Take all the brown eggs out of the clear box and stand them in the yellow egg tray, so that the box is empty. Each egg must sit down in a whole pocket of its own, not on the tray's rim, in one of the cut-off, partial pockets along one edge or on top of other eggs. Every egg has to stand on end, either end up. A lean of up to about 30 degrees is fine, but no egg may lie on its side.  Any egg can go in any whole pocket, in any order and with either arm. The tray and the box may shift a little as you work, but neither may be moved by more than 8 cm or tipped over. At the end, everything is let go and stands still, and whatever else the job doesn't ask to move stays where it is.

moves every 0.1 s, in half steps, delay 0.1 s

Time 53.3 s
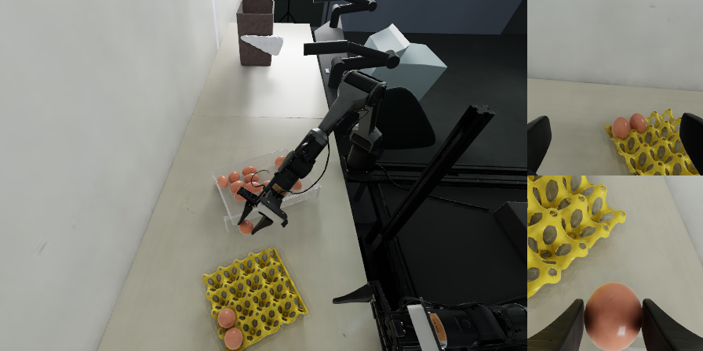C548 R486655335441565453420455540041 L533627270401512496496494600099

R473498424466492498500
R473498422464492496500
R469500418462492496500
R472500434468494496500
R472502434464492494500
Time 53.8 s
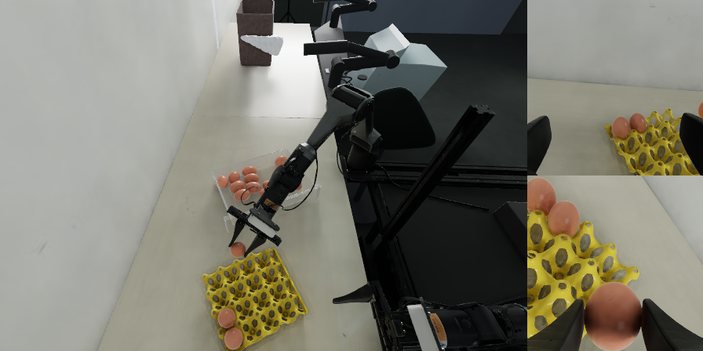C548 R482656319446554435416468544041 L533627270401512496496494600099

R469504428460490492500
R472500448468492494500
R476506450468490492500
R474508444466486490500
R478506458472490492500
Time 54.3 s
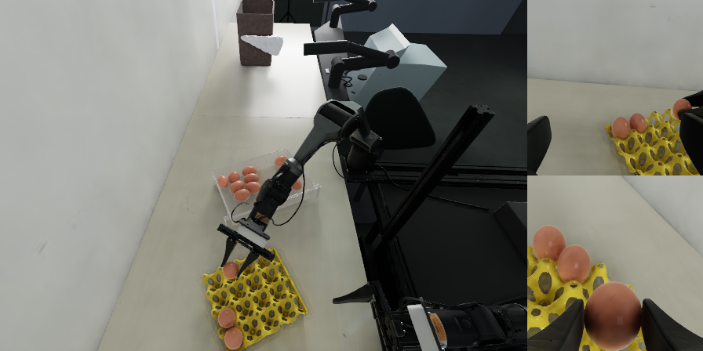C548 R478658306454540421411484543041 L533627270401512496496494600099

R480512462474488490500
R480514464476486490500
R480514464474486488500
R484518472482490492500
R486518480486494494500
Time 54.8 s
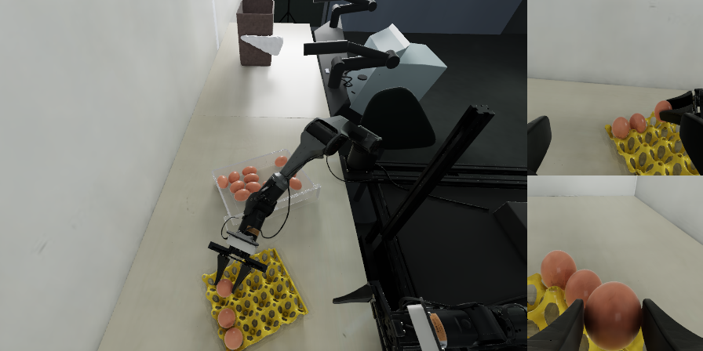C548 R475663299464531412407497537041 L533627270401512496496494600099

R488514486490496498500
R488512490492496498500
R488510494494498500500
R488510496
R490512498
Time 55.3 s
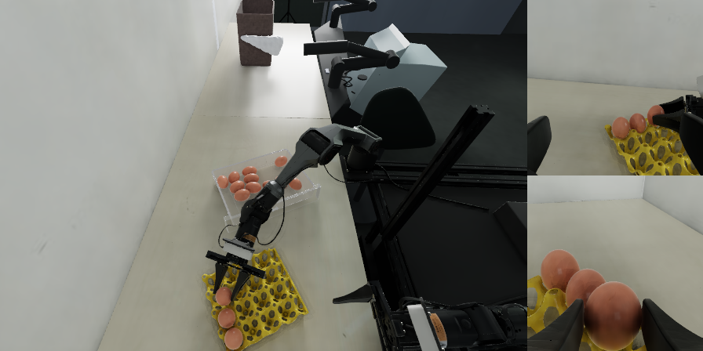C548 R475666297467529410406499535041 L533627270401512496496494600099

R490512498
R492508498
R492504500
R494500500
R494500500
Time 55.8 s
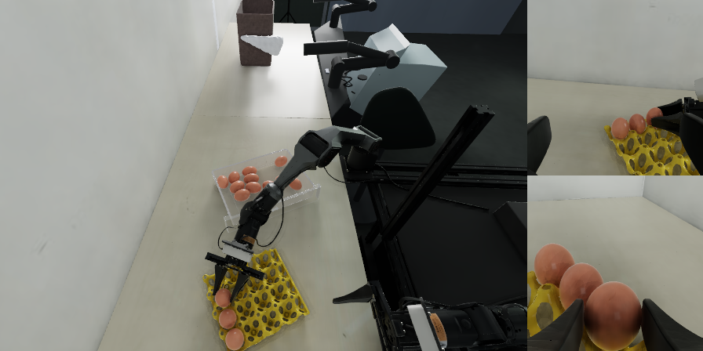C548 R474667296467529410406500535041 L533627270401512496496494600099

R494500500
R494498500
R494498500
R494498502
R496498502
R496498502
R496498502
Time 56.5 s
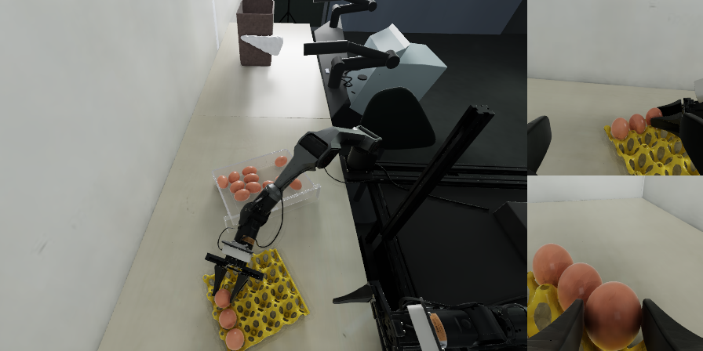C548 R474668296466528410406499535041 L533627270401512496496494600099

hold
hold
hold
hold
R500500500500498498514
R500498500500498498514
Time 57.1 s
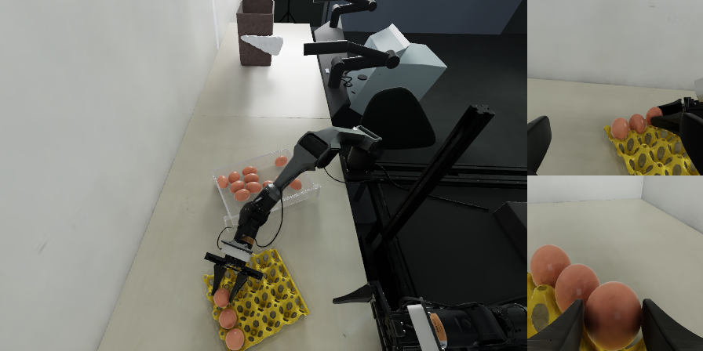C548 R473667296466528410406499535049 L533627270401512496496494600099

R502498500500498498508
R504500500
R506484506504504500500
R506466514506510500500
R508448526512520502500
